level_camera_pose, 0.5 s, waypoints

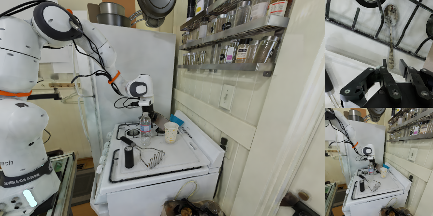R -70 399 760, 9 99 -5, 80 -4 60, 30. Camera 507, 2 32 95, 100 -5 0
R482600440509599495580496560030

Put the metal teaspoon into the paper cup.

R486619439511599493578496562030
